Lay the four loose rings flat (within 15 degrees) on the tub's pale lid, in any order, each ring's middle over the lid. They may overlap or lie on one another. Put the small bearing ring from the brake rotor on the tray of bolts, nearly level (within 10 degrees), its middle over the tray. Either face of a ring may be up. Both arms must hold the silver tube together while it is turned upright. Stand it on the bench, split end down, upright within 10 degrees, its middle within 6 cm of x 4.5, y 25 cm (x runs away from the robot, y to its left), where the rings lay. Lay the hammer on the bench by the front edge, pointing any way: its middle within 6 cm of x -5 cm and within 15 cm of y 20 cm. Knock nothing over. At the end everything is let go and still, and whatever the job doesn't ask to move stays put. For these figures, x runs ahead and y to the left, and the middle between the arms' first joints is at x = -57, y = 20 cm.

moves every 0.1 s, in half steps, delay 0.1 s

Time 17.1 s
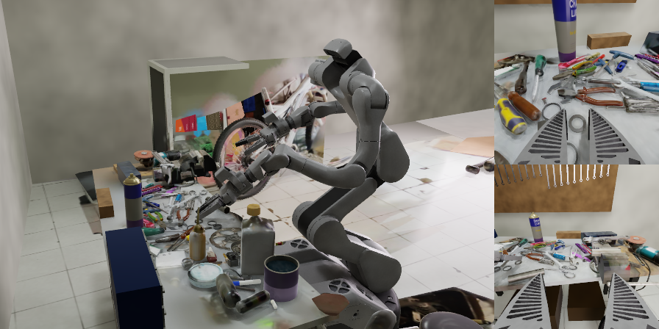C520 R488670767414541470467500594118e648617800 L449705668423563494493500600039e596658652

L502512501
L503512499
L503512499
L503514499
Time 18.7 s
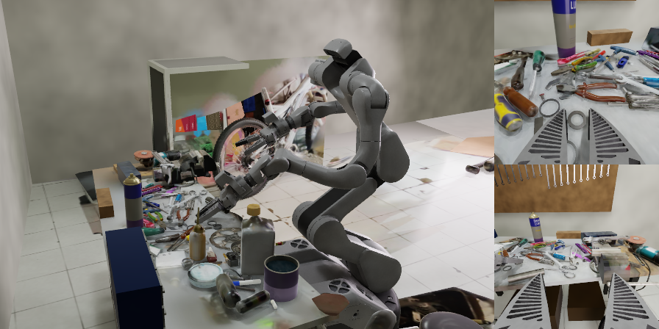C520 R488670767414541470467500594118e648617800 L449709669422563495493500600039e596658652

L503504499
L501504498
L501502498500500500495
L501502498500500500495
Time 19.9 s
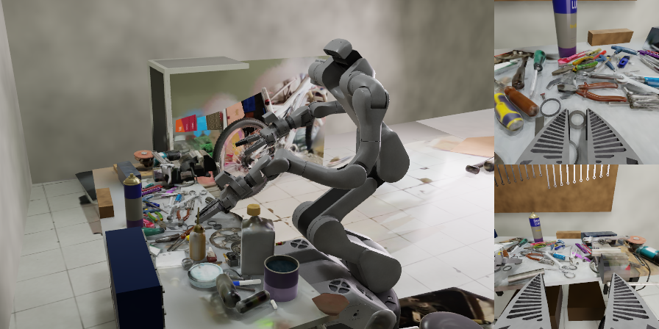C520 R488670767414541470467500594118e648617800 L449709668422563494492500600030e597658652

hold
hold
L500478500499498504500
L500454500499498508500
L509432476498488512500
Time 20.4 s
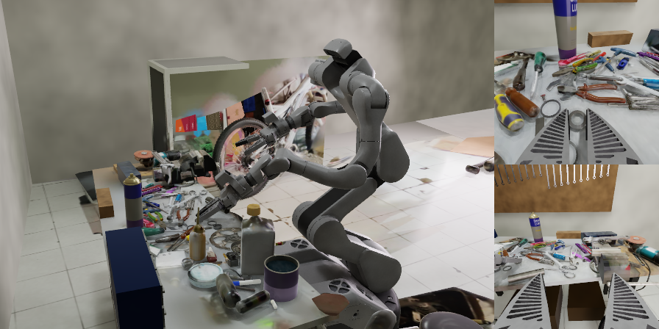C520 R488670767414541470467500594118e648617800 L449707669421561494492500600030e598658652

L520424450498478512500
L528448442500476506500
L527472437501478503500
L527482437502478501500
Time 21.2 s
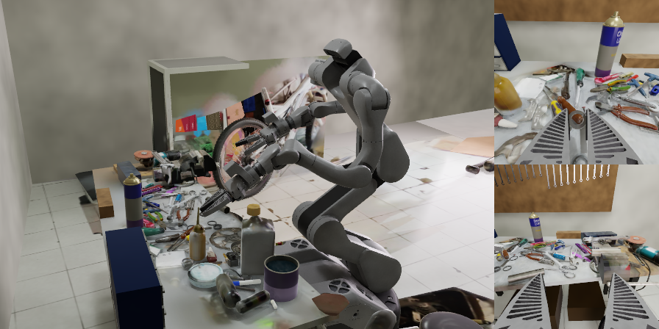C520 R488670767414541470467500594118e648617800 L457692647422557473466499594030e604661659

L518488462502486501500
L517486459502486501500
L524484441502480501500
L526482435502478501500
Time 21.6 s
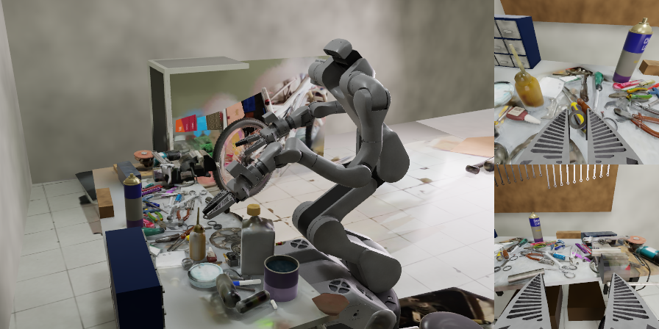C520 R488670767414541470467500594118e648617800 L462689636426557463454497589030e605663663

L516488461502486501500
L515486459502486501500e489504526
L518482438500480500500e481504529
L518478434502478501500
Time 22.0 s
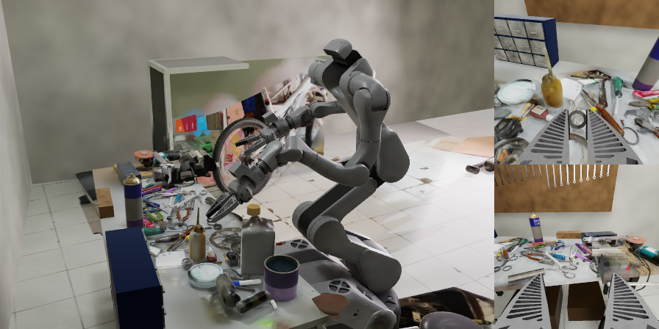C520 R488670767414541470467500594118e648617800 L466687625431557455443497582030e603663666

L511484459502486501500
L508486456500486500500
L511486436500480500500
L510482425502476501500e456494520
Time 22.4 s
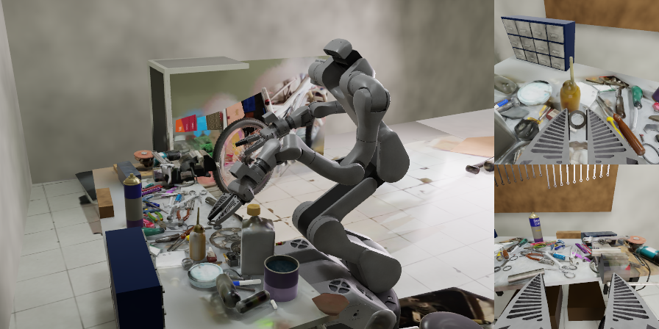C520 R488670767414541470467500594118e648617800 L469685615437558448434496575030e599663669

L503484452502484501500e465496521
L494486459503490499500
L495486438503490497500
L495482426503488499500
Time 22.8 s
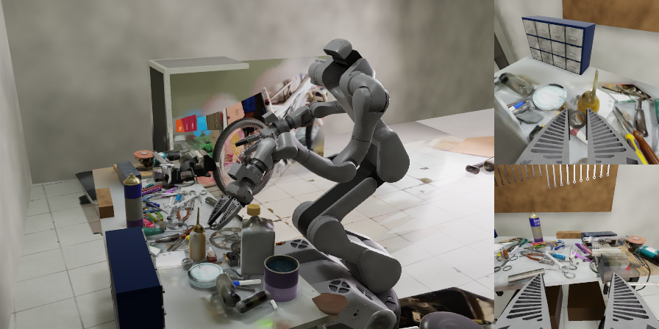C520 R488670767414541470467500594118e648617800 L470683603444559442425495567030e592662671

L493484455500492500500
L489488455501496496500
L485490437502494494500
L477484428504494495500
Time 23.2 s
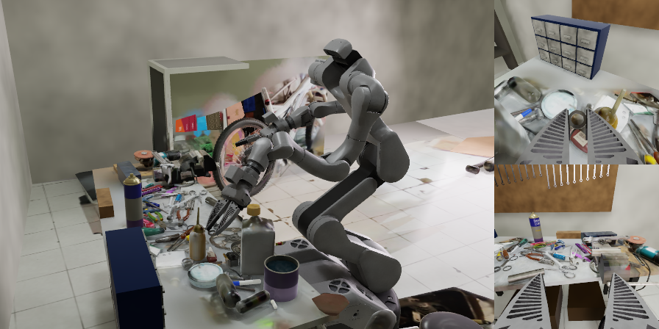C520 R488670767414541470467500594118e648617800 L469682590450562440421497562030e584658666

L483484453
L478484454501498498500
L474492442501498496500
L471488428501496496500
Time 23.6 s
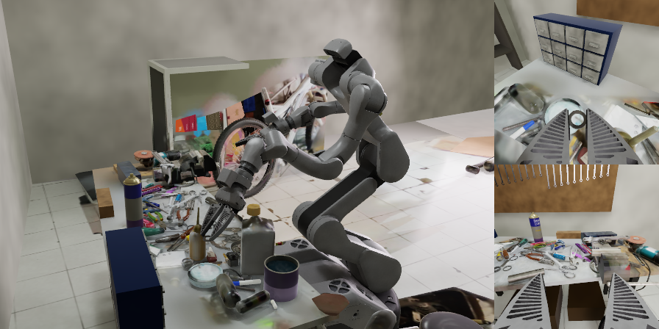C520 R488670767414541470467500594118e648617800 L466681581453565440420497560030e578654660

L480484450
L480494450503496499500e467468473
L478512439506496496500e462458463
L474512431506496494500
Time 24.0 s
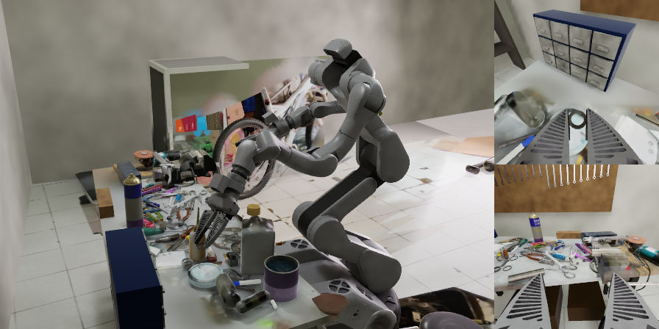C520 R488670767414541470467500594118e648617800 L462683570456568441419498559030e572648652

L483498453
L492512469503502497500
L495536479508504496500
L499540478510504495500
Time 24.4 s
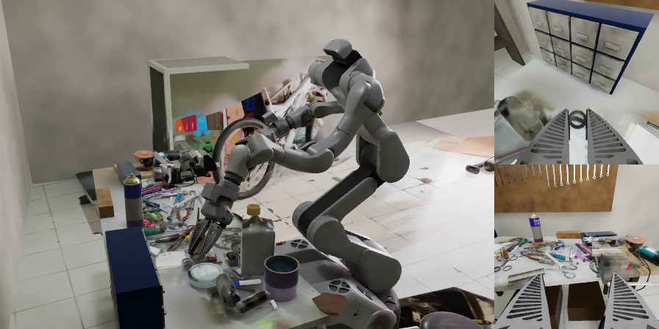C520 R488670767414541470467500594118e648617800 L459688563458572445419499559030e567641645

L498528482508504496500
L497520484505502498500
L498516489504502499500
L496510492503502499500
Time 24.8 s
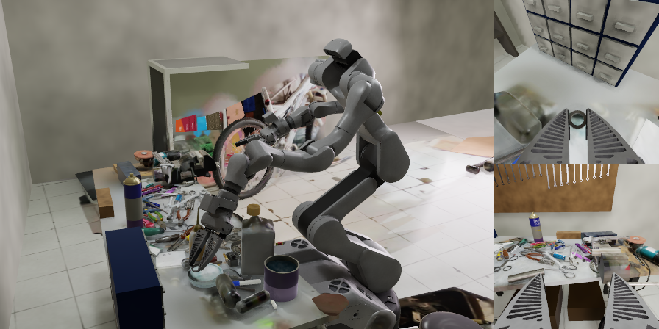C520 R488670767414541470467500594118e648617800 L459696560459576450421498561030e567637640

L498508493
L498506493502500501500
L498506493e502488484
L498504493503500499500
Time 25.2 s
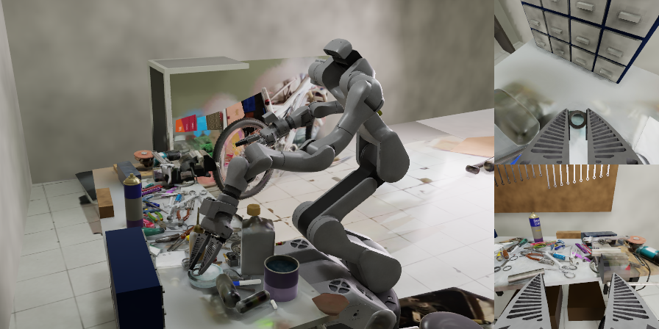C520 R488670767414541470467500594118e648617800 L458699561459578453422496562030e567635638

L505506487
L501500492
L497496497
L497496497
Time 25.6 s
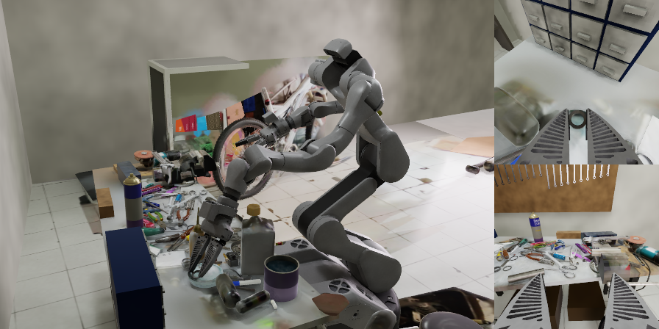C520 R488670767414541470467500594118e648617800 L459700559460579453422497562030e567634636

L497496497
L497494497
L499496497
L499498497
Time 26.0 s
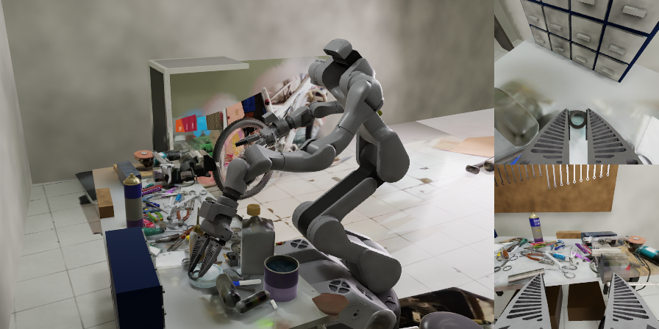C520 R488670767414541470467500594118e648617800 L459700559460579453422497562030e567634636

hold
hold
hold
L500500500500502500514
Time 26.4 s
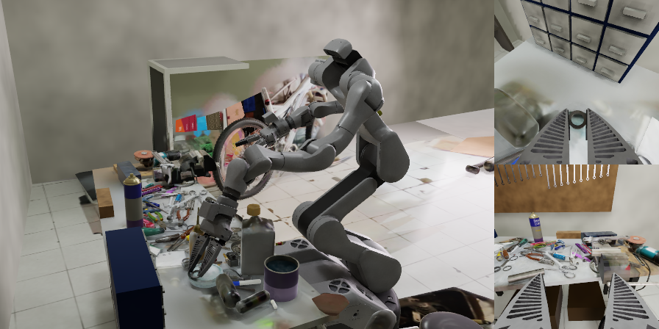C520 R488670767414541470467500594118e648617800 L459700559460578453422497562030e567634636

L500500500500502500507
hold
hold
hold
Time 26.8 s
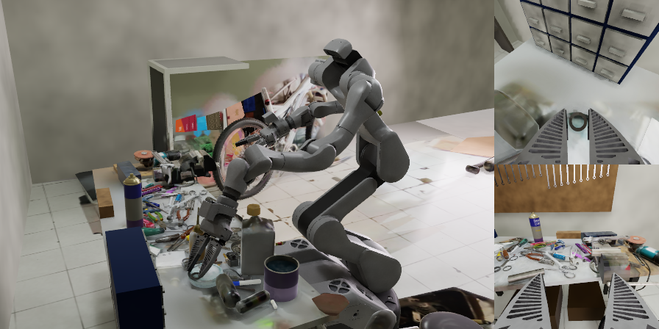C520 R488670767414541470467500594118e648617800 L458700559459578453422497562037e567634637

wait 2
L502478507497498501500
L502456513495496502500
L499430532492494504500
L501412543490494505500
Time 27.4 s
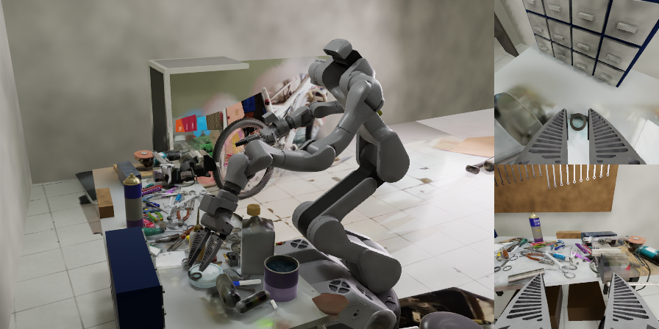C520 R488670767414541470467500594118e648617800 L459693560460576449421498561037e567636639

L507430558485502505500
L517458564483508505500
L524482558487506502500
L529500555487510502500
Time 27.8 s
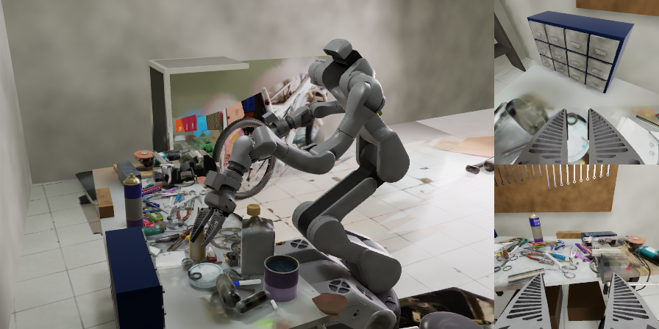C520 R488670767414541470467500594118e648617800 L461679570456569442421502562037e570645649

L532510563482514502500
L541520564481516499500
L539520561480516501500
L536518560478516503500
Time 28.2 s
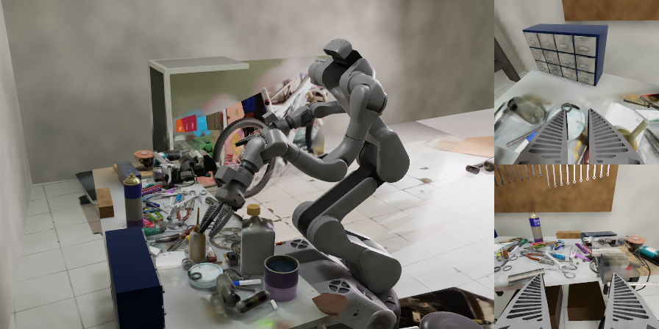C520 R488670767414541470467500594118e648617800 L466679584449561439429509569037e583654654

L531518550482514502500
L526518550487516502500
L519514558487520502500
L516512549489516500500
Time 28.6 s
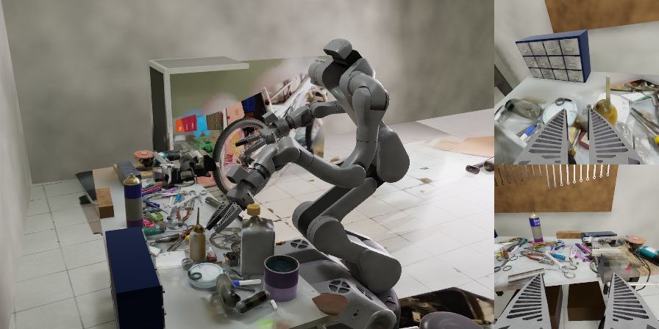C520 R488670767414541470467500594118e648617800 L470681597440552439438517576037e600659655

L513512547497522501500
L506512560504532501500
L506514566507536498500
L503514567507536498500
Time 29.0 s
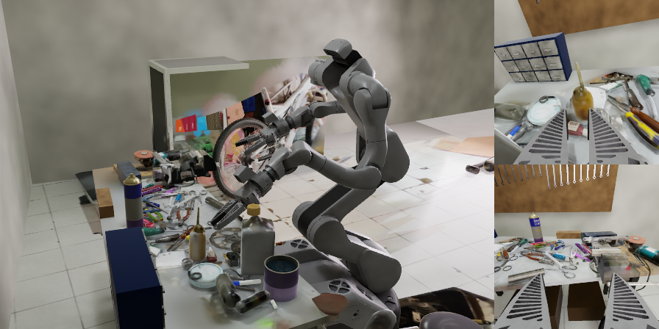C520 R488670767414541470467500594118e648617800 L471684611427552455457516589037e613658650

L503510537503522499500
L502510537503520499500
L493508559504528499500
L495506543502522501500
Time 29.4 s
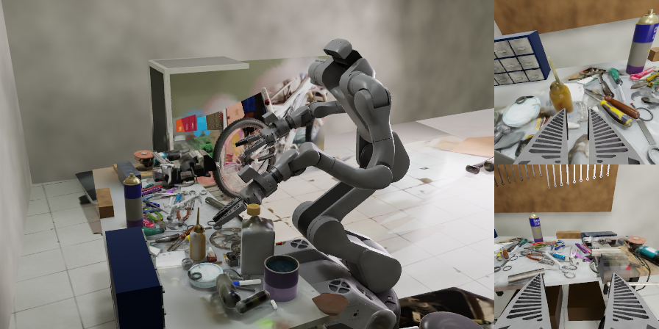C520 R488670767414541470467500594118e648617800 L471687621422554469472514595037e619655644

L493506542504522499500
L490510562507530498500
L493506538504522501500
L493508538504522501500
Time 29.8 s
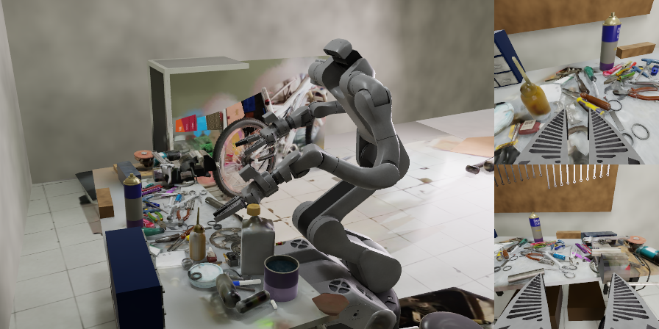C520 R488670767414541470467500594118e648617800 L469689632418555487492510599037e623649636

L489514560507532498500
L487512565507536498500
L484506560506536500500
L484510560506536500505
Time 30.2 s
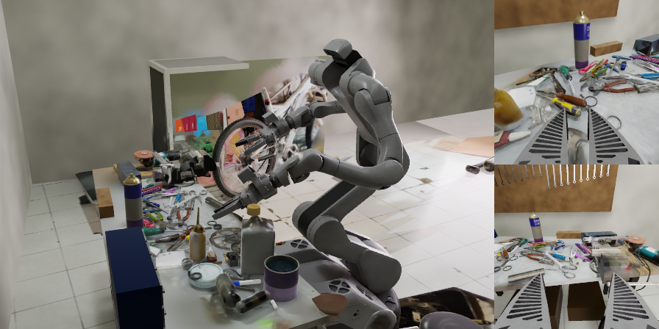C520 R488670767414541470467500594118e648617800 L468692645418557508513505599037e622644631

L482514555506536502505
L485504524503520503500
L484504513498510499500
L485514529498512495500
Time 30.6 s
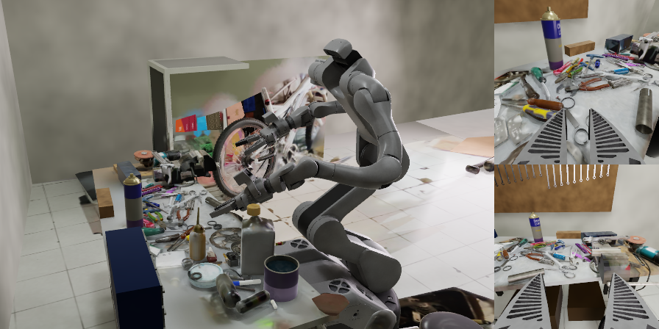C520 R488670767414541470467500594118e648617800 L466696656422557527533501594040e618639625

L486514527498512493500
L486508516498510495500
L488504510499506497500
L489506507498504499500
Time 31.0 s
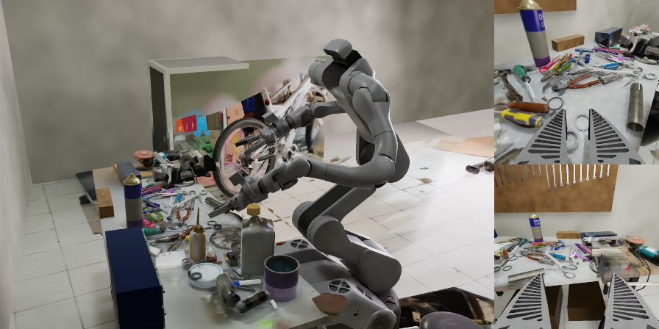C520 R488670767414541470467500594118e648617800 L464699662427560533541500591040e612639624

L491508507497502497500
L491504507497502497500
L490502503
L492504504498502499500
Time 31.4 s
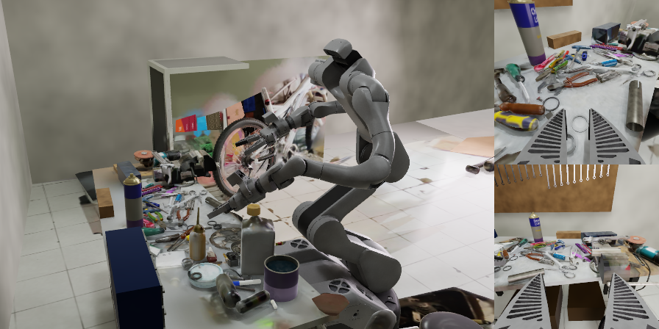C520 R488670767414541470467500594118e648617800 L463701664429562533543500590040e608638624

L494506504
L494504504499502497500
L494504504
L494498498
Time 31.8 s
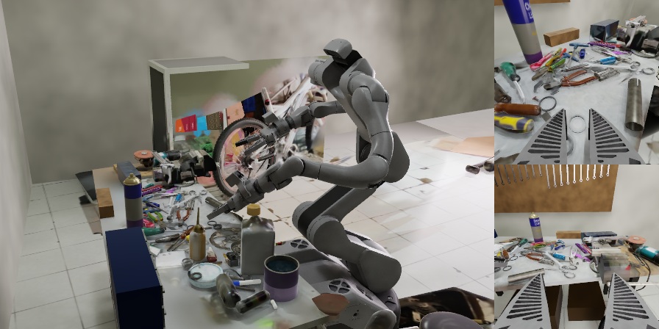C520 R488670767414541470467500594118e648617800 L462703666431564534544500590040e606638624

L497498497
L497498497
L497498497
L497498497
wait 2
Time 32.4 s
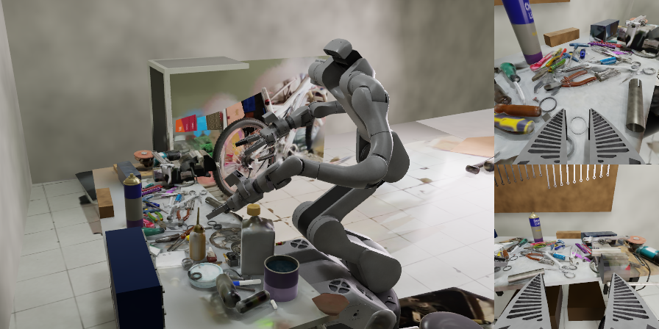C520 R488670767414541470467500594118e648617800 L462703666431564534544500590040e606638624

hold
L500504500
L502510501
L504510501
L503510503
L503512503
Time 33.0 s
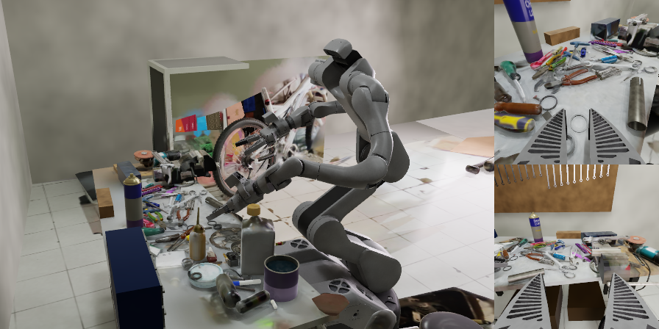C520 R488670767414541470467500594118e648617800 L462704665431564534544500590040e606639624

L503510503
L503510503
L503510503
L503510503
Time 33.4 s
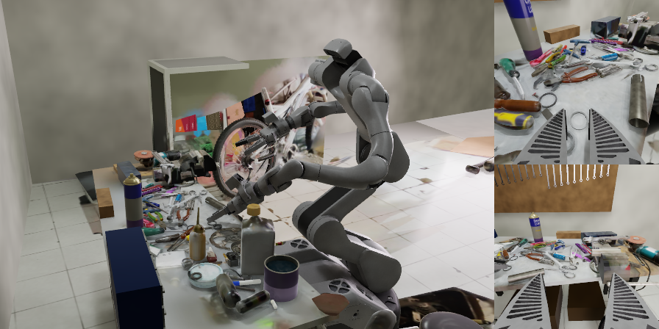C520 R488670767414541470467500594118e648617800 L463707665431564534544500590040e606639624

L501510504
L501512504
L501508504
L501506503
